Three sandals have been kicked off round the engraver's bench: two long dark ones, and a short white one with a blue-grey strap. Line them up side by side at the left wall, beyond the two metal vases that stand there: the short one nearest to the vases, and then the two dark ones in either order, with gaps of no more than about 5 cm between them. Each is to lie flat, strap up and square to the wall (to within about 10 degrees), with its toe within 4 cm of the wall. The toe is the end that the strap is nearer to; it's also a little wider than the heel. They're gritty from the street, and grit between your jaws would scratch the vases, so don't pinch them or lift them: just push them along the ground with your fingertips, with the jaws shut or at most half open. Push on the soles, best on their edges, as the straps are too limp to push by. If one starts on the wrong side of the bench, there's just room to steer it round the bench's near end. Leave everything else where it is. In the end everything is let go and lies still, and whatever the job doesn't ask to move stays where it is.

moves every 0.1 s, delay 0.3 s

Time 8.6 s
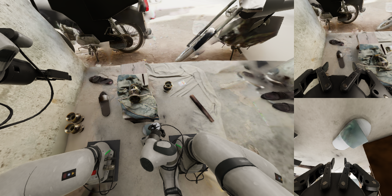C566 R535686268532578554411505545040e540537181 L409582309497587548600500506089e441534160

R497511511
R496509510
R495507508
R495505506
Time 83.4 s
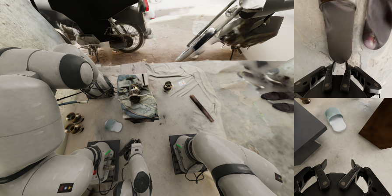C566 R479698232475591531572496569089e540552169 L418713356511599501493500600040e431553294

L471502496499505500500
L474502496499505500500
L475502497499505500500
L477501496498505500500
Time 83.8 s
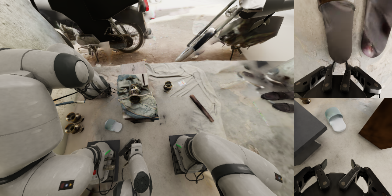C566 R479698232475591531572496569089e540552169 L410713355511599502495499600040e427553295

L478501496498504500500
L480501496498504500500
L482501496498504499500
L485501496498505499500
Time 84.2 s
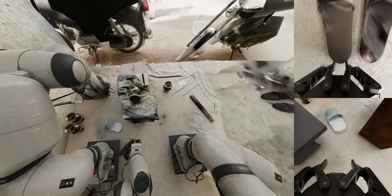C566 R479698232475591531572496569089e540552169 L405713355510599502496498600040e424553295

L491501496498505499500
L497501495497504499500
L501501495497504499500
L501501495497504499500
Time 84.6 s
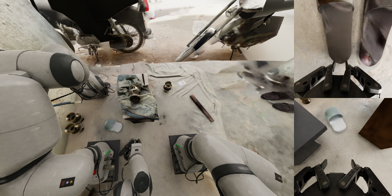C566 R479698232475591531572496569089e540552169 L402714356510599503496498600040e423554295

L501501495497504499500
L500501495498504499500
L500500496498504499500
L499499497498503499500
L499499497498503499500
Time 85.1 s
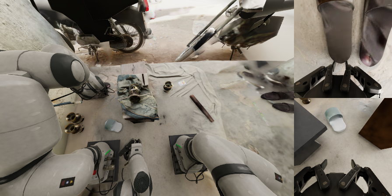C566 R479698232475591531572496569089e540552169 L402714355510599502496498600040e423554295

L499499497498503499500
L498499497498502499500
L498499497
L498499497
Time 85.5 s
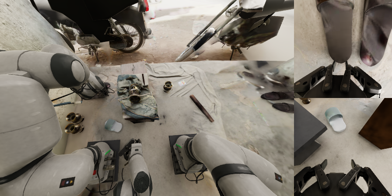C566 R479698232475591531572496569089e540552169 L402714355510599502497499600040e423554295

L497499497
L497499497
L497499497
L498499498
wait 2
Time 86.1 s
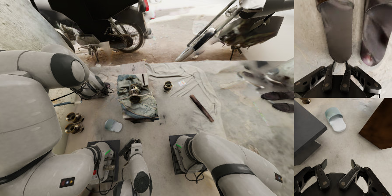C566 R479698232475591531572496569089e540552169 L402714355511599500498500600040e423554295

hold
L509492495
L520485491
L523480495
L524475499
L525461484497501502500
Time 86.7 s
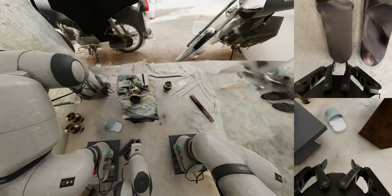C566 R479698232475591531572496569089e540552169 L402714355511599500499500600040e423554295

L525449467494503504500
L527439450493503503500
L523449456495501501500
L523448451495501499500
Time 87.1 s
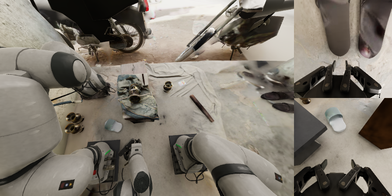C566 R479698232475591531572496569089e540552169 L408709355510599498502501600040e427550293

L523448445496501496500
L525444439497502494500
L530443434499502490500
L524455448500502492500
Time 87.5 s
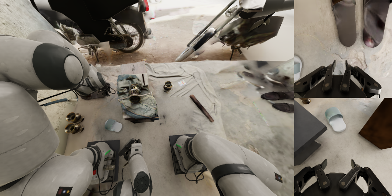C566 R479698232475591531572496569089e540552169 L414697345509599492507507600040e433538285

L526456446502502489500
L527463449503502487500
L530468449504502485500
L530471451505501485500
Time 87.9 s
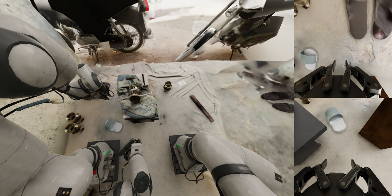C566 R479698232475591531572496569089e540552169 L420685330515598489509510599040e432525273

L524477464505501489500
L525485465504501489500
L528492464504501487500
L531497460504502486500
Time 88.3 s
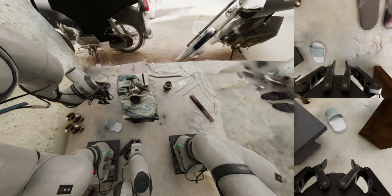C566 R479698232475591531572496569089e540552169 L426678317527596489513508599040e429518263

L523498469504501490500
L521502469504501491500
L522505469503502491500
L524510464503502490500
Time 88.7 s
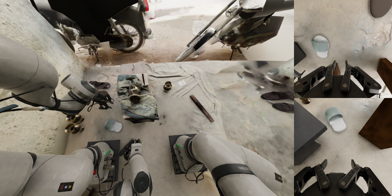C566 R479698232475591531572496569089e540552169 L433678307538592489516505599040e428515259

L518509472503502493500
L515512469502502495500
L515515466502502495500
L516517461502503495500
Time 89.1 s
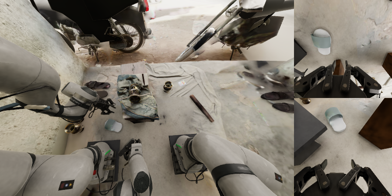C566 R479698232475591531572496569089e540552169 L440680298547588489519502598040e427516260

L512514468501502497500
L509513466501502498500
L508512463502502499500
L507513457502503499500
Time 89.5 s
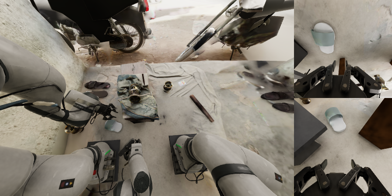C566 R479698232475591531572496569089e540552169 L444684288551585488522500598040e427517263

L504510464
L501508465501502502500
L499506468502502503500
L498505469502502504500
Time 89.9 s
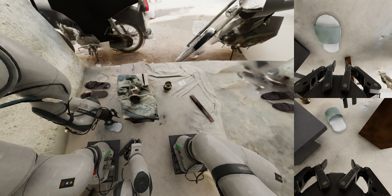C566 R479698232475591531572496569089e540552169 L448688278554583487525499597040e427519266

L497504470501502504500
L496504475501502504500
L496507483501501504500
L495509489501501504500
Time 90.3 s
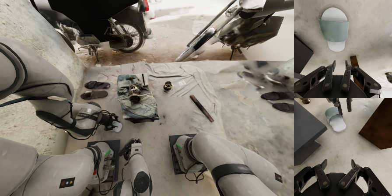C566 R479698232475591531572496569089e540552169 L449690269555583486527499596040e427521268

L495511492501500504500
L494513495501500503500
L494514497501500503500
L494515498501500503500
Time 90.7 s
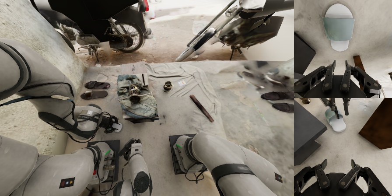C566 R479698232475591531572496569089e540552169 L450691265554583485528498596040e427522269

L495513499501500504500
L495510498500500504500
L495507498500500504500
L495505498501500504500
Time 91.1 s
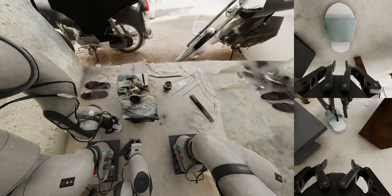C566 R479698232475591531572496569089e540552169 L450693265555583485529498596040e427524272

L495504498501500504500
L495503498501500504500
L495503498501499504500
L495503498501499504500
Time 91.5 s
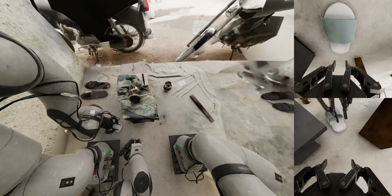C566 R479698232475591531572496569089e540552169 L449695265554583485529498596040e427525274

L495503498501500504500
L495503497500500504500
L495503497500500504500
L495503497500500503500
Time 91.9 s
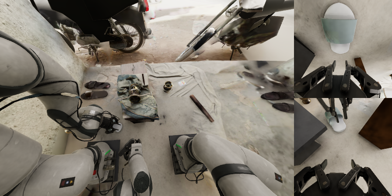C566 R479698232475591531572496569089e540552169 L449695265554583486528498596040e427525274

L495503497500500503500
L495503497500500503500
L495503497500500503500
L495502497500500503500
L496502498501500503500
L498501499
hold
L499501499
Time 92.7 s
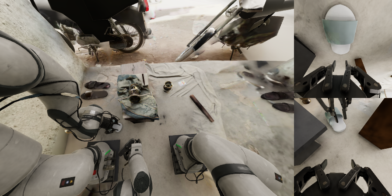C566 R479698232475591531572496569089e540552169 L449695265553583485529499596040e427526274

L498501498
L498500498
L498500499
L499500499
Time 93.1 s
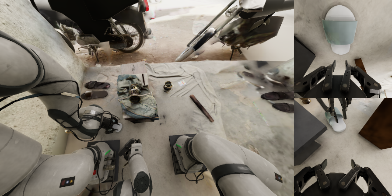C566 R479698232475591531572496569089e540552169 L449695265553584486529498596040e427526274

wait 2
L509507497500499502500
L519514495500498502500
L528520492500497502500
L532524491499498502500
L527531493
L521537495
L507535498
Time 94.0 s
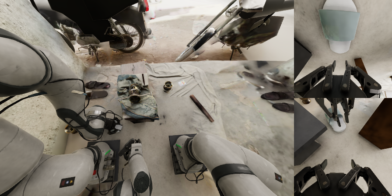C566 R479698232475591531572496569089e540552169 L454698264553584489525497597040e429529277

L496531499
L485522502
L477515505
L472508505
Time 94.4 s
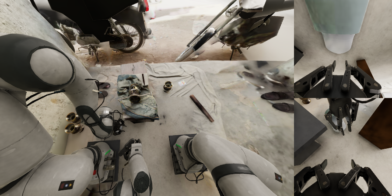C566 R479698232475591531572496569089e540552169 L461706262553584488525498597040e433537285

L469504504501502501500
L469502500501506502500
L471501496502509502500
L466502494502515504500
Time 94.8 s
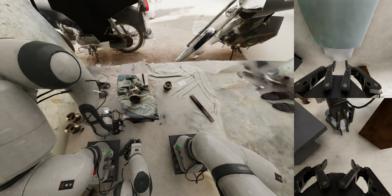C566 R479698232475591531572496569089e540552169 L456710264552585488525499597040e431542288

L459502493503518505500
L454502495503520506500
L450501499504520507500
L449501504504518507500
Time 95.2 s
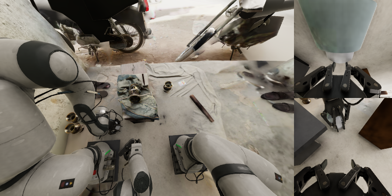C566 R479698232475591531572496569089e540552169 L448711263549586485534498594040e428542288

L450501508505517507500
L452501513505515507500
L453500517505513508500
L455501521505511508500
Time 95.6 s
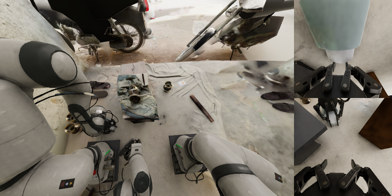C566 R479698232475591531572496569089e540552169 L435712262541589480550497586040e427542288

L456501524505509507500
L457501526505507507500
L458501528505506507500
L461501529505504506500
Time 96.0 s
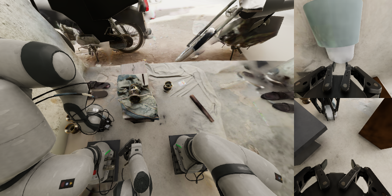C566 R479698232475591531572496569089e540552169 L422713267532593480560496580040e426542288

L466501527504502506500
L470501524503501505500
L478501516502501503500
L482501513501500503500
